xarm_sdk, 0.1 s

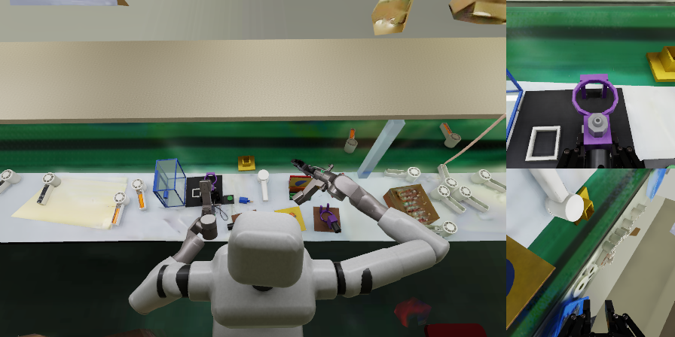R 510 -162 205, 71 51 -49, 16 55 82, 18. L 463 217 41, 86 5 -50, 6 -100 0, 30. Camera -139 25 1234, 52 -1 -85, -1 -100 0
right.set_servo_cartesian([510.4, -162.1, 205.4, 120.8, 18.0, 136.4])
right.set_gripper_position(218)
left.set_servo_cartesian([462.7, 216.9, 40.5, 179.6, -59.7, 3.8])
left.set_gripper_position(362)

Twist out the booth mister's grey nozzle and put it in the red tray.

right.set_servo_cartesian([499.6, -146.2, 204.5, 119.7, 10.6, 137.6])
right.set_gripper_position(387)
left.set_servo_cartesian([461.6, 212.2, 66.1, 180.7, -60.7, 1.6])
left.set_gripper_position(0)
